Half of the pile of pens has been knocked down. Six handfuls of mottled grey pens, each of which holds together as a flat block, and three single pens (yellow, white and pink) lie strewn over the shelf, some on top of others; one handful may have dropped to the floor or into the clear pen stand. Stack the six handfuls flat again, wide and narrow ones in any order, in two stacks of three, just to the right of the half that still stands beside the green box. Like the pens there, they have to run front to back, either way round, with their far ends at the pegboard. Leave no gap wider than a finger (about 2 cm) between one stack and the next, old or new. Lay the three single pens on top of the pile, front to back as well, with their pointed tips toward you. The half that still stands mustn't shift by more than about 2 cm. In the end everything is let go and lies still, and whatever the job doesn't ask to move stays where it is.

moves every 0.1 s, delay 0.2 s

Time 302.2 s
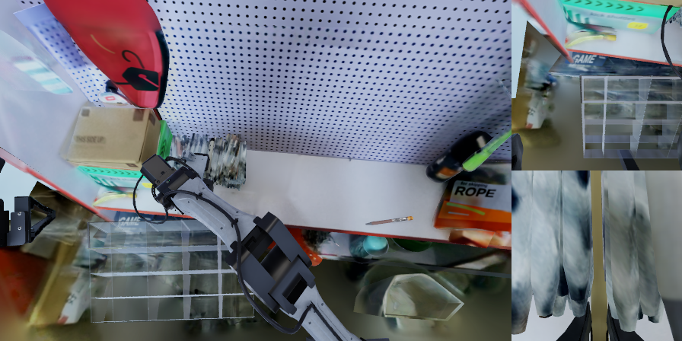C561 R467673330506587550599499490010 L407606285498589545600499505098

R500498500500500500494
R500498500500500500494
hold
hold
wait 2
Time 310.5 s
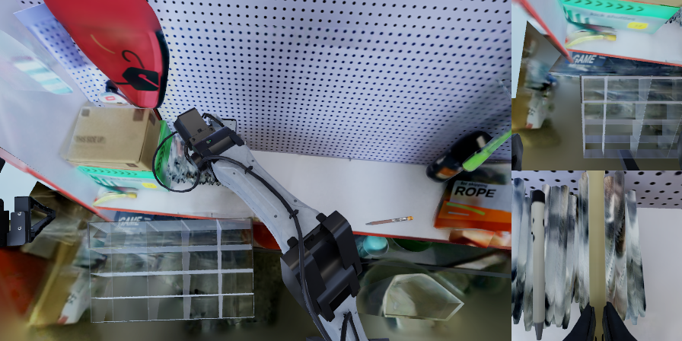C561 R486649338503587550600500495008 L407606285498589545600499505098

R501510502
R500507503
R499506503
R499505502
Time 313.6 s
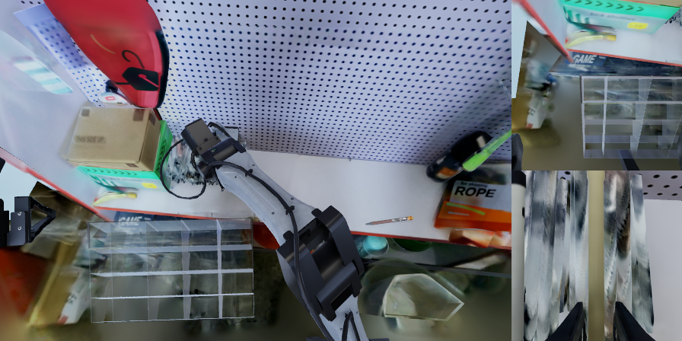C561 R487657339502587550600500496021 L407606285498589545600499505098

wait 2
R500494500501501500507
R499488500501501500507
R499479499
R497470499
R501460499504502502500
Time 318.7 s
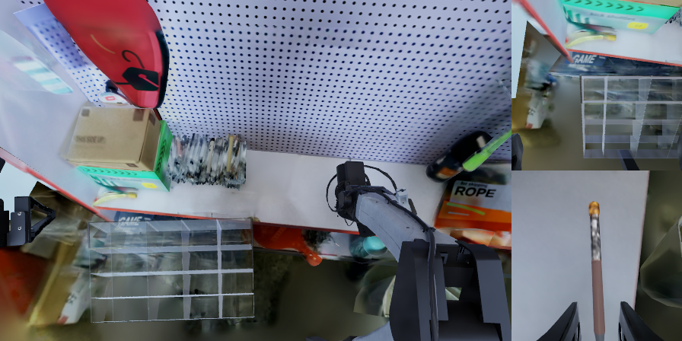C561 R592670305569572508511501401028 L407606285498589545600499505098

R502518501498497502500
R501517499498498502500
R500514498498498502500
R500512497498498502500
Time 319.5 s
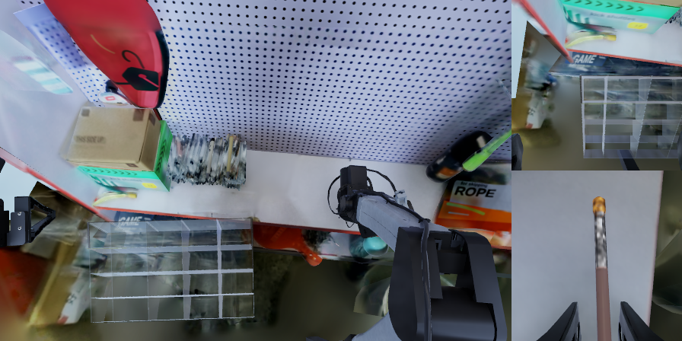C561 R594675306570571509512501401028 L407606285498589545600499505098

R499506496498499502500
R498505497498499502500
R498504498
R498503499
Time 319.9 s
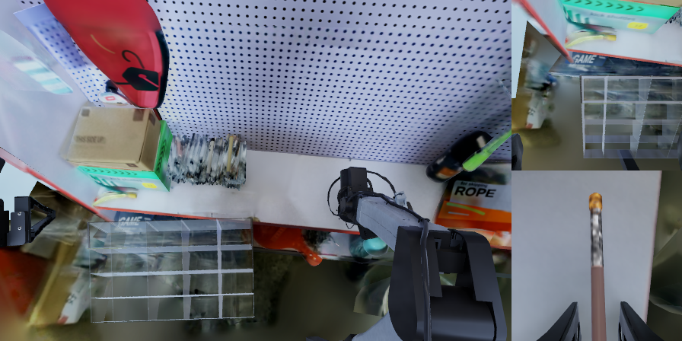C561 R595676305570571509512500401028 L407606285498589545600499505098

R498503499
R498503499
R499503499
R499503499
R499503499
R498502499
R498502499
R498502499
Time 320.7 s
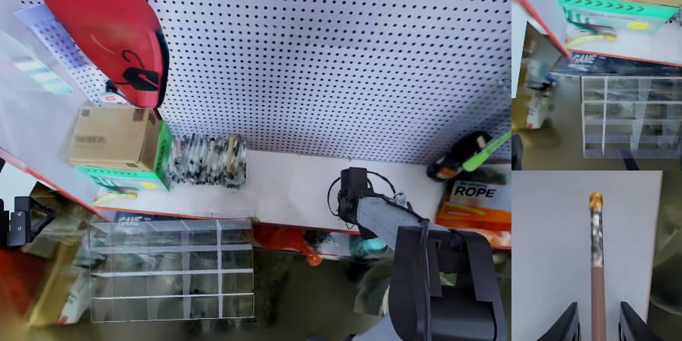C561 R595676305569571509513500401028 L407606285498589545600499505098

R499502499
R499502499500500501472
R499502499500500501472
R499502497499500501489
R499502496498500501494
R500502496498500500494
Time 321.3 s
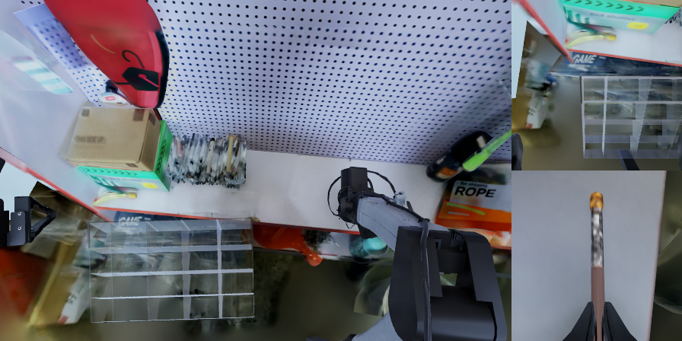C561 R595676306569572510513501401008 L407606285498589545600499505098

R499502497498500500494
R499502497
R499502497
R499502497
R499502497
R499502496
R499502497
R499502497
R499502496
R499502496
R499502497
R499502497
R499497497
R499492497
R499482497
R499472496
R495460500499497501494
R493448506501494499494
R484442516504485497494
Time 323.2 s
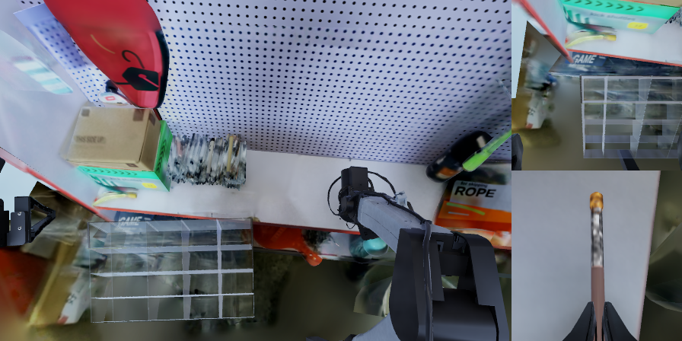C561 R594675304567574508514498401008 L407606285498589545600499505098

R475443522505478496494
R464449525504471496494
R461453527503468495494
R461455527503466495494
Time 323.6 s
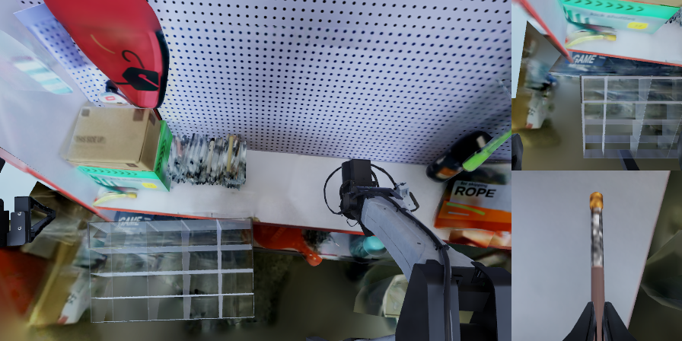C561 R587664307563576518528499404008 L407606285498589545600499505098

R461455527504466495494
R461454528506467496494
R461454529507467497494
R464454529508470497494
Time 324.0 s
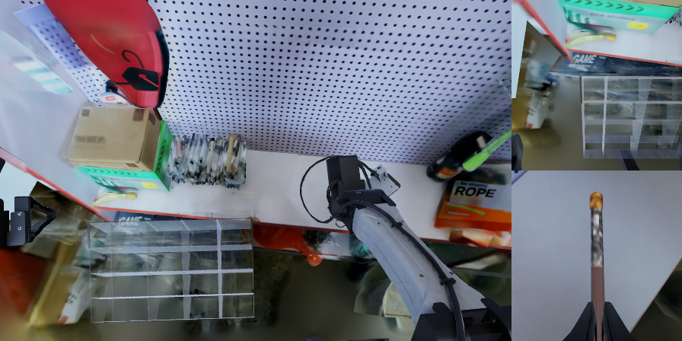C561 R574656312553577536560496420008 L407606285498589545600499505098

R467453529509473498494
R478457525510482498494
R487462520511490498494
R495467515511496498494
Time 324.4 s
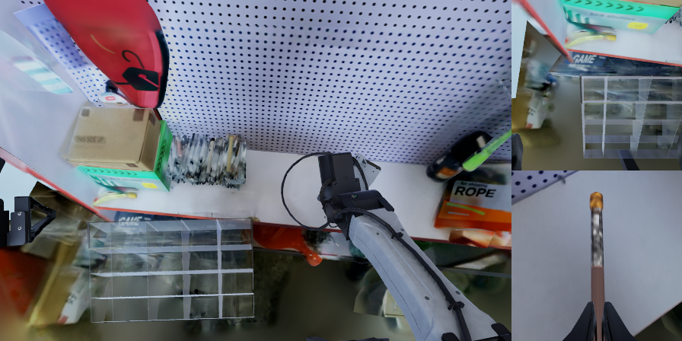C561 R564652316539579548581496441008 L407606285498589545600499505098

R497469514511498498494
R498468514512500498494
R499468514512500498494
R500470513511501498494
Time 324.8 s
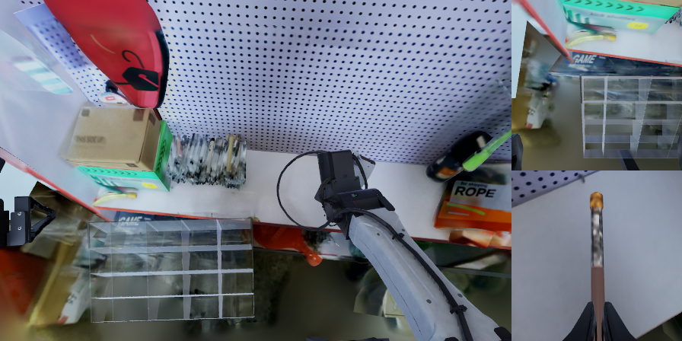C561 R562650317535579550585495447008 L407606285498589545600499505098

R502478509508502498494
R503490504504502498494
R503500500
R502503499
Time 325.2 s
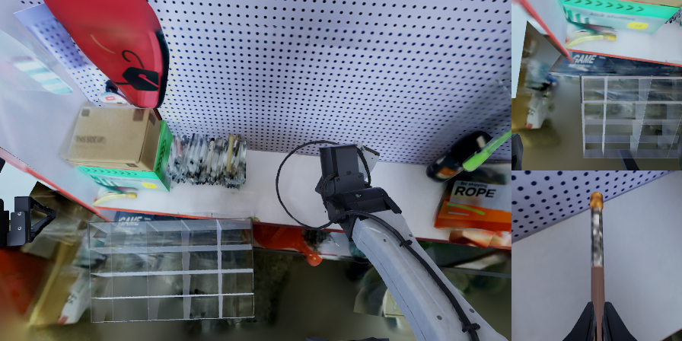C561 R561642321535573558585500447008 L407606285498589545600499505098

R501503499
R501504498
R500504499
R500504499
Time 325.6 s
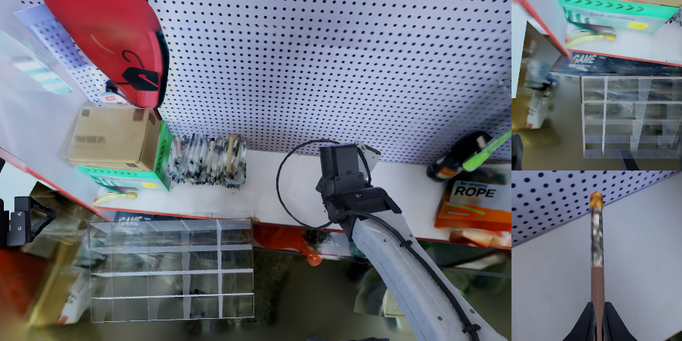C561 R561642321537572558585500447008 L407606285498589545600499505098

R500504498
R500504499
R500504499
R500504499
R487503501499498500494
R474503504499496500494
R456502509499493500494
R446500513499492500494
R438494517500491500494
R433492517501491500494
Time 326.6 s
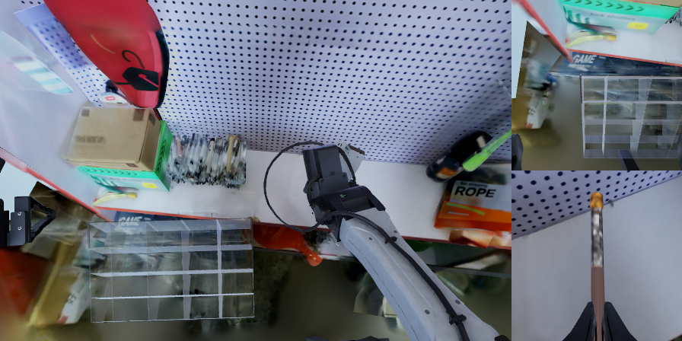C561 R552644322533573560588499453008 L407606285498589545600499505098

R431494516500491500494
R431496516500492500494
R432497516499492500494
R433497515499491499494
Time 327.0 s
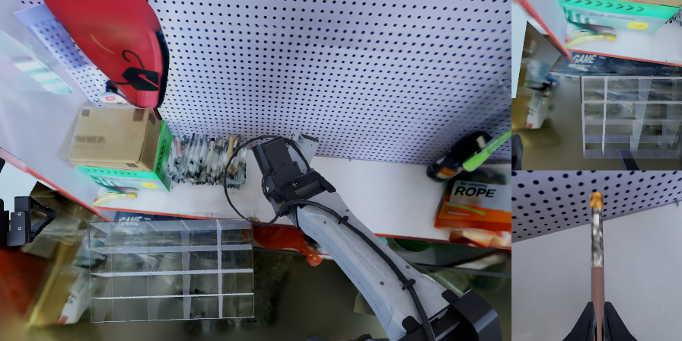C561 R527642328523573565594500466008 L407606285498589545600499505098

R432497515499491499494
R432498514499490498494
R435502514498491498494
R440508514498492498494
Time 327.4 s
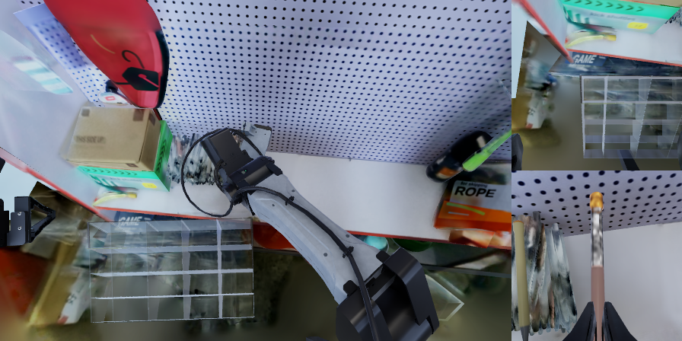C561 R503641334514572568598501479008 L407606285498589545600499505098

R454517513497494497494
R465525512497495497494
R478527509497497497494
R485525508498498498494
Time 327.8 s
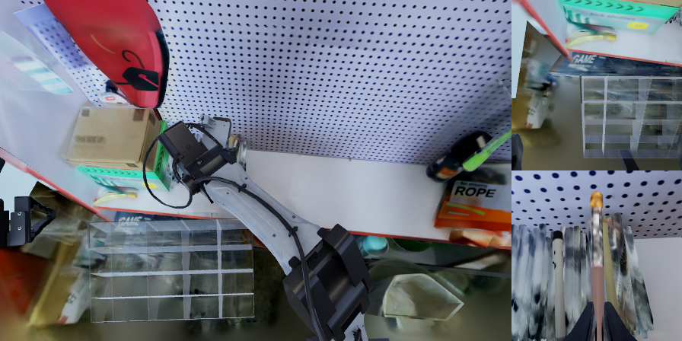C561 R482642340507572569599502488008 L407606285498589545600499505098

R490514505
R492505504
R493499504
R493498503
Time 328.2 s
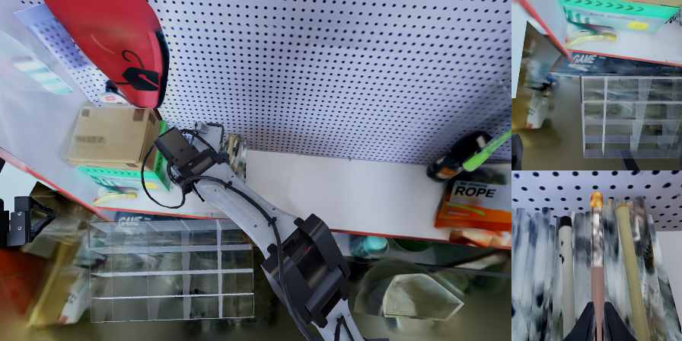C561 R479650342508574567599499489008 L407606285498589545600499505098

R494499503
R495501501
R497503500
R499504499
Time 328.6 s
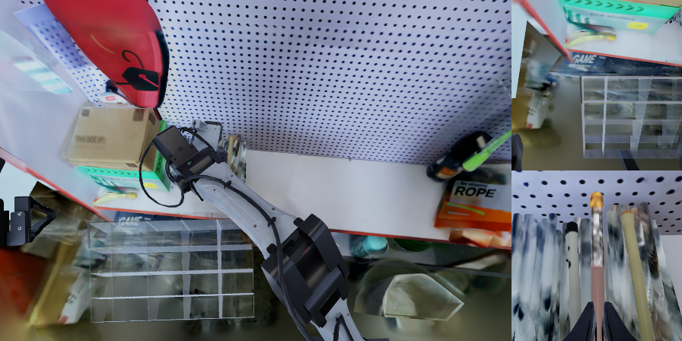C561 R478649342507573568599500489008 L407606285498589545600499505098

R500502500
hold
hold
hold
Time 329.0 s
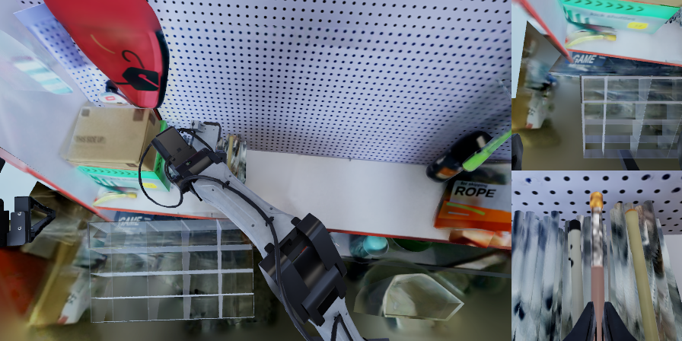C561 R477650342507573568600500490008 L407606285498589545600499505098

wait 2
R500505500
R499509500499500501494
R499514500500500502494
R499519500
R500522499499500502494
R501521499
R501518500
R502518500
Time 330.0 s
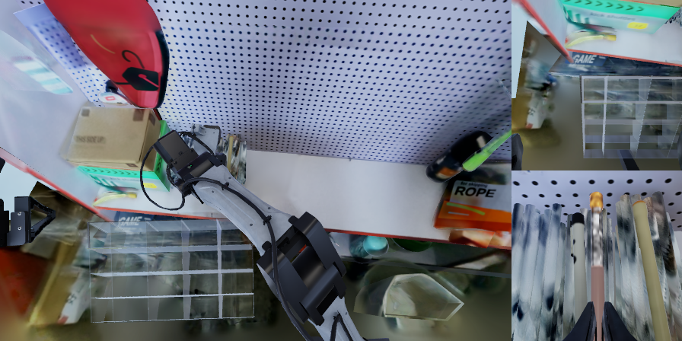C561 R476653343505573568600501491008 L407606285498589545600499505098

R502517500
R503517499
R504515499
R504512498
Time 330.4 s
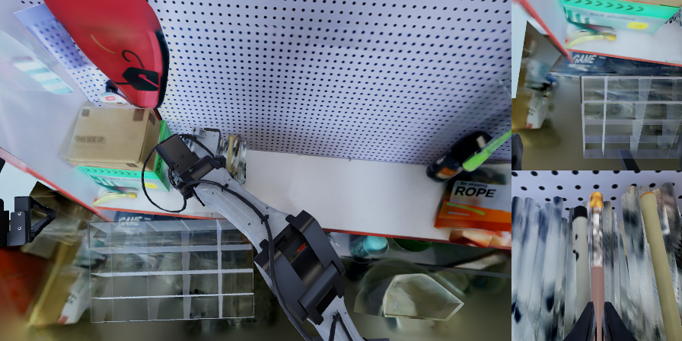C561 R476656343504573569600503492008 L407606285498589545600499505098

R504510499
R504509498
R505509498
R505510498
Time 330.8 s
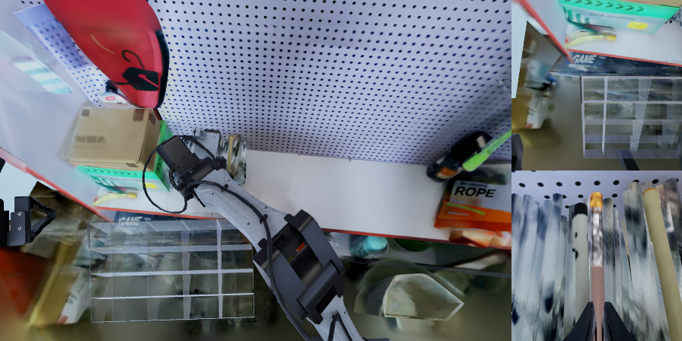C561 R475657343504573569600503492008 L407606285498589545600499505098

R504508498
R502504499
R502503499
R502503499
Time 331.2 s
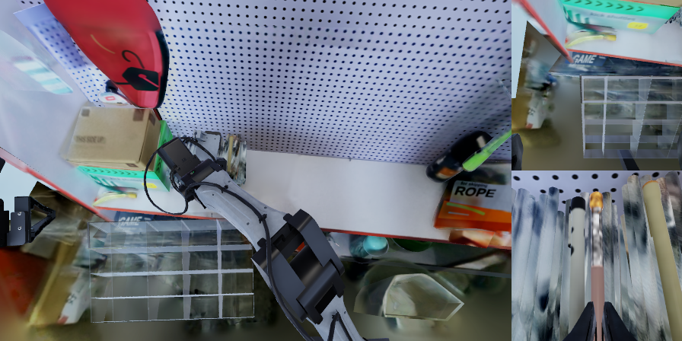C561 R476658343504573568600502491008 L407606285498589545600499505098

R502503498
R502503498
R502503498
R502503498
R502503498
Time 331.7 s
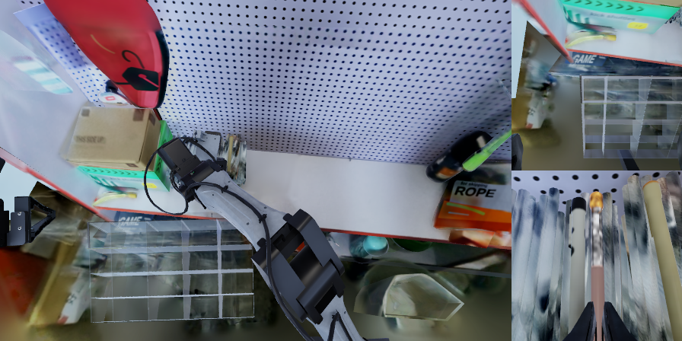C561 R476659343504573569600503491008 L407606285498589545600499505098

R502502498
R502502498
R502503498
R502503498
R502504497
R502504497499500499514
R503504497499500500509
R503503498499500500506
R504503498
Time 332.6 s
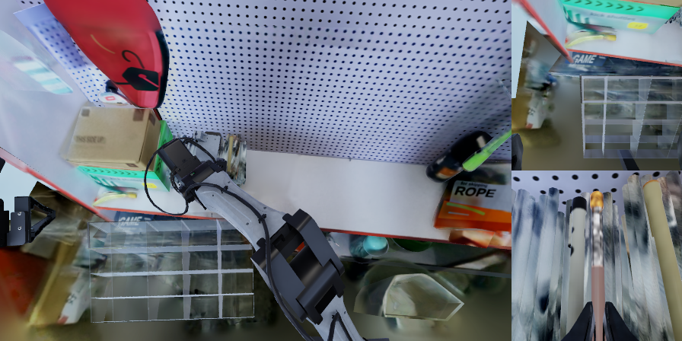C561 R475659343504572569600503491013 L407606285498589545600499505098

R503502498
R503503497
R503503497
R504503497
R503502498
R503503498
